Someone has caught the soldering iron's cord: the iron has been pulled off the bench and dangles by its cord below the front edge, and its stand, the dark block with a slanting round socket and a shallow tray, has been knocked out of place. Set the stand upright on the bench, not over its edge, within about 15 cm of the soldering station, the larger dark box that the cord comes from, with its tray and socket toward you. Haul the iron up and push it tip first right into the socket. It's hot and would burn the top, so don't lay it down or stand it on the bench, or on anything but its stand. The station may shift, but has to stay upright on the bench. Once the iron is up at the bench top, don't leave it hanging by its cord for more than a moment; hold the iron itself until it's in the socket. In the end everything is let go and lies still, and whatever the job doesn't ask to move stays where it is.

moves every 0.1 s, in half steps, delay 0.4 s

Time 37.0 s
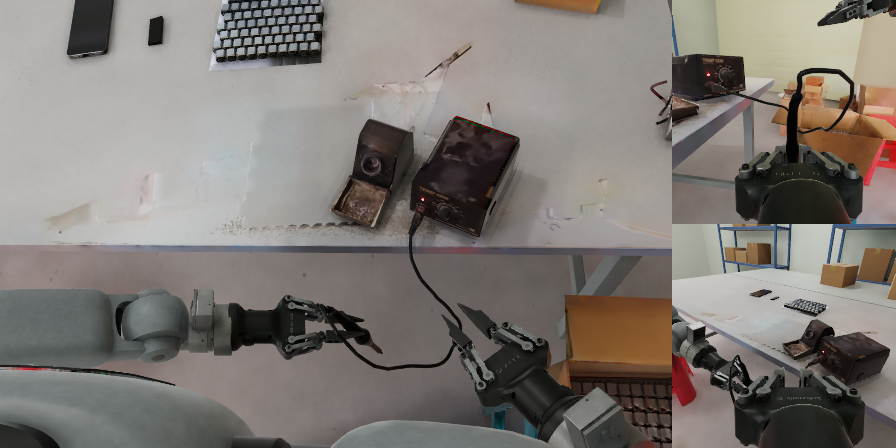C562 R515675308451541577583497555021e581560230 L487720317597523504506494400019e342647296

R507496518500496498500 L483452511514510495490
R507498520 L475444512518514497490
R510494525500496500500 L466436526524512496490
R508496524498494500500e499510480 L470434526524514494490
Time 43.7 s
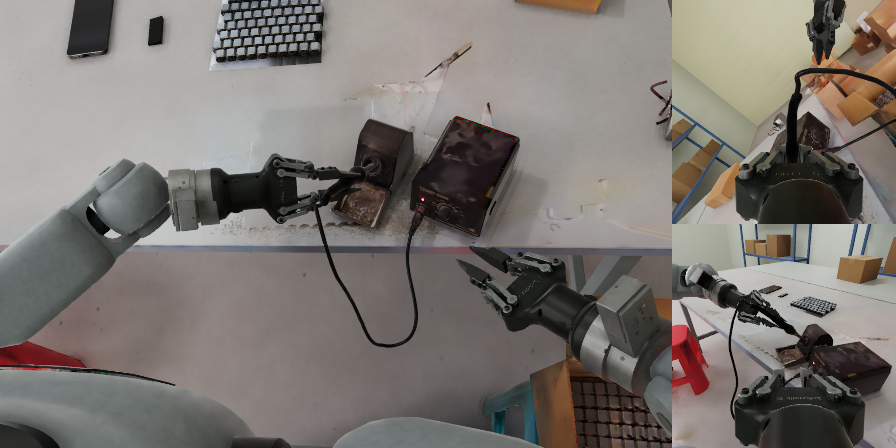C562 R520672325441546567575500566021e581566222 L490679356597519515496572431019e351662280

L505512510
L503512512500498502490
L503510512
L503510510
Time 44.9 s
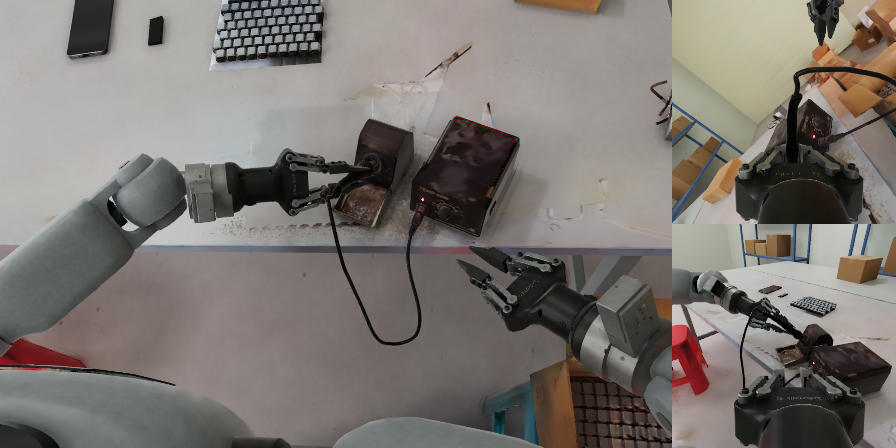C562 R520672325441546567575500566021e581566222 L493686362597520516496572431019e356664284

L503512512
L503510512
L503510512
L503510512
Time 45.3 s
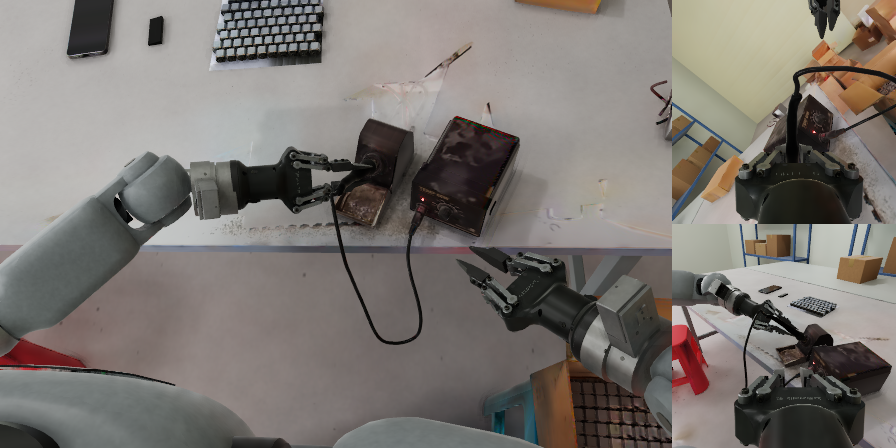C562 R520672325441546567575500566021e581566222 L493688364597520516496572431019e358664285

L503508508
L500504504
hold
hold
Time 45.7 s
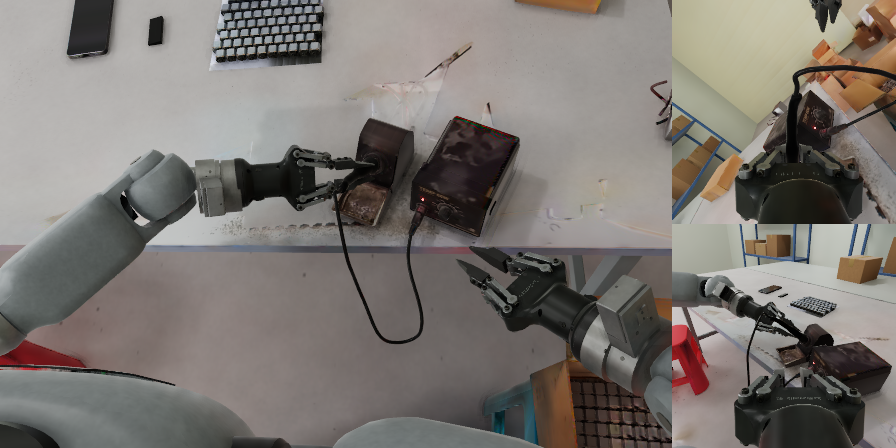C562 R520672325441546567575500566021e581566222 L494689366597520516496572431019e359664287

L498502500500498500540
L498502500500498500540
L498502498500500500534
L498504500500500500515
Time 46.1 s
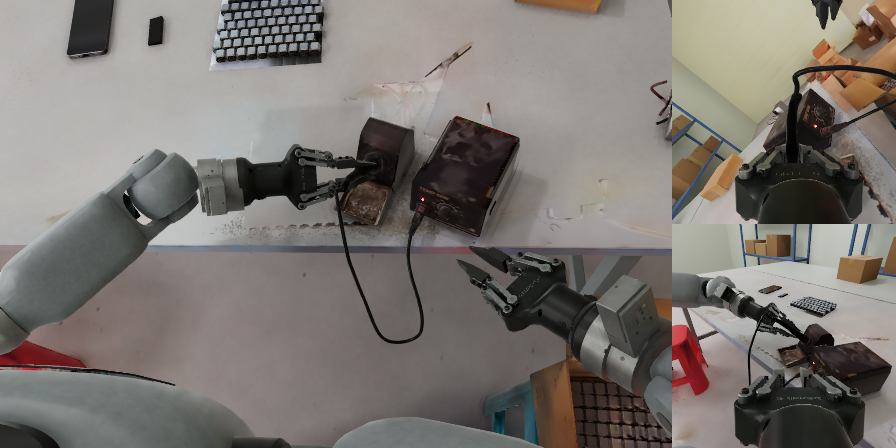C562 R520672325441546567575500566021e581566222 L495690366597520516496572431019e360664287

L498504500
hold
hold
hold
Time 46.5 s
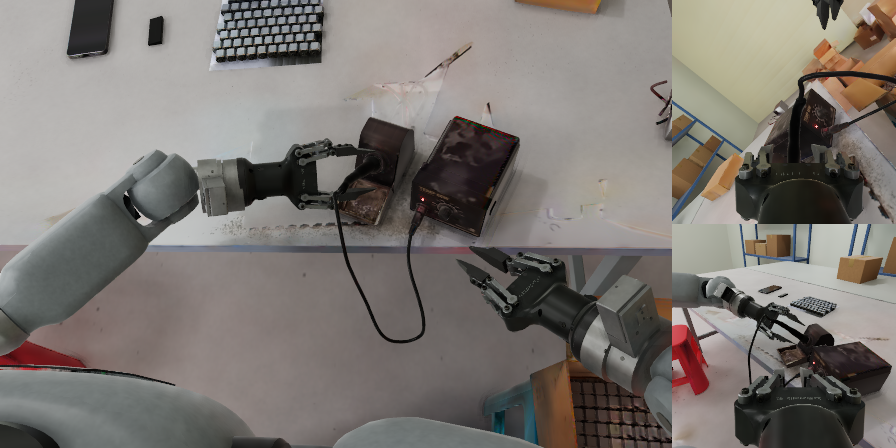C562 R520672325441546567575500566021e581566222 L495690367597520516497572431056e360664287

L470494496
L441488492
L443488494
L451480489
L445476486
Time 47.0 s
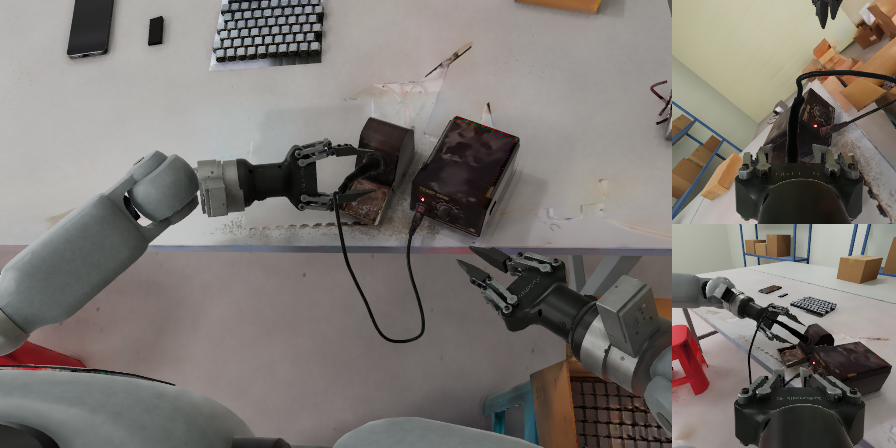C562 R520672325441546567575500566021e581566222 L494690366597520516497572431057e359664286

L439478490
L465484492
L474486494
L471484492
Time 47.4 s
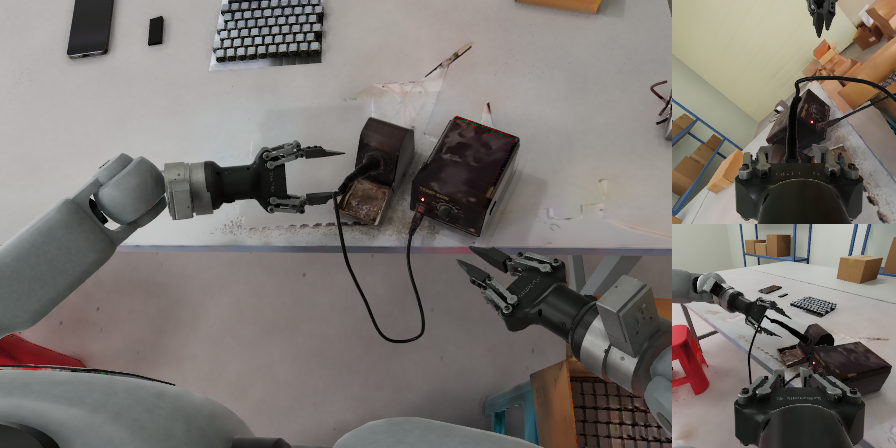C562 R520672325441546567575500566021e581566222 L482687365597520517497572431057e351662283

L468486496
L478488493
L482492495
L484492497
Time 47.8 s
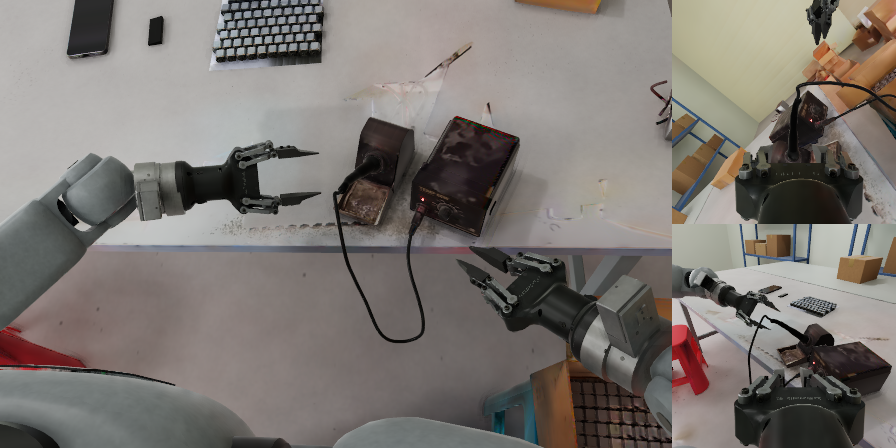C562 R520672325441546567575500566021e581566222 L474684364597520517497572431057e344659280

L486494497
L488494495
L488494495
L488492497
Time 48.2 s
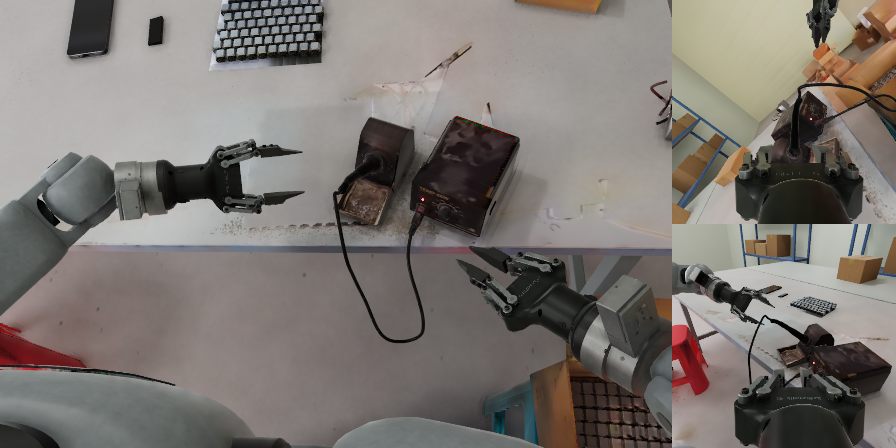C562 R520672325441546567575500566021e581566222 L469682363597520517497572431057e340656278

L492496499
hold
hold
hold
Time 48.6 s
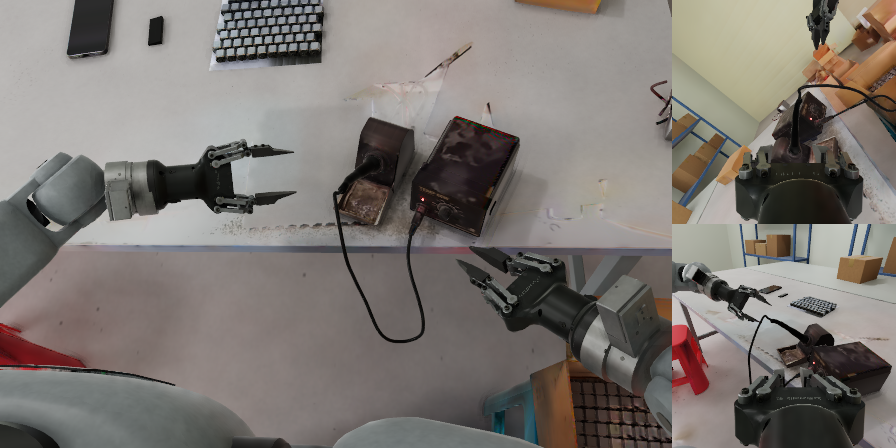C562 R520672325441546567575500566021e581566222 L466681363597520517497572431057e338655278

hold
hold
hold
hold
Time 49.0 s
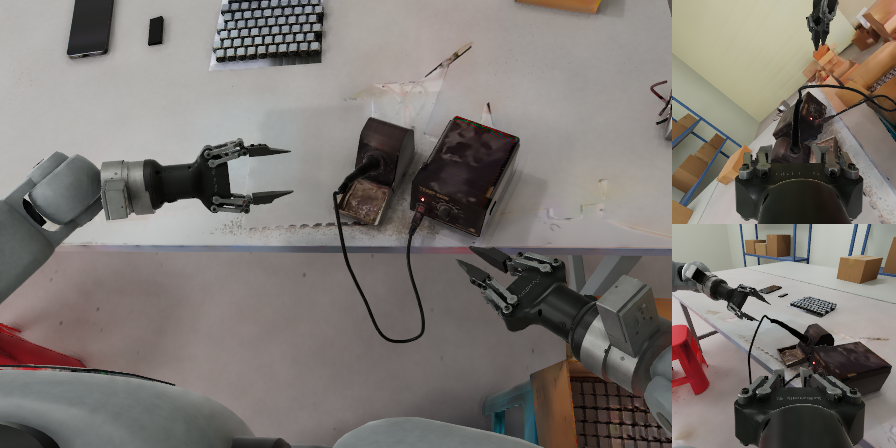C562 R520672325441546567575500566021e581566222 L465681363597520517497572431057e337655277

hold
hold
hold
hold
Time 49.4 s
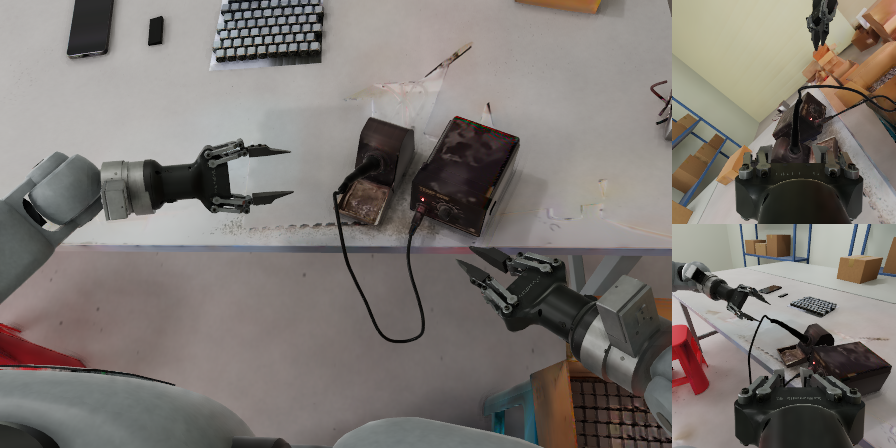C562 R520672325441546567575500566021e581566222 L465681363597520516497572431057e337655277

hold
hold
hold
hold
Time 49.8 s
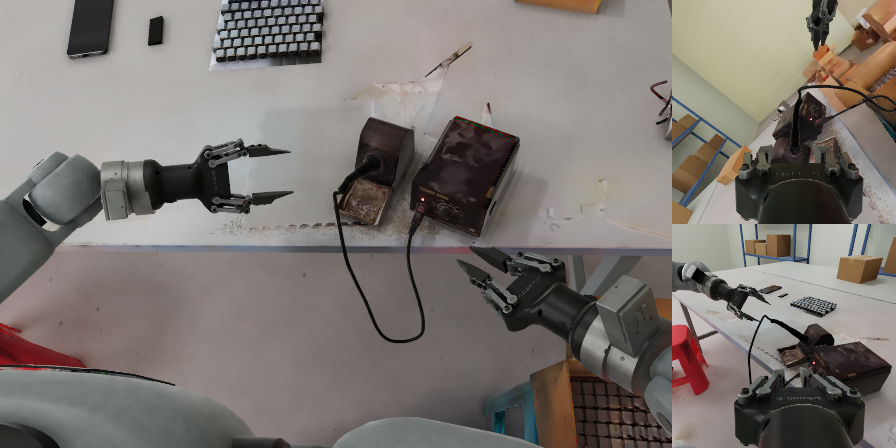C562 R520672325441546567575500566021e581566222 L465681362597520516497572431057e337655277

done
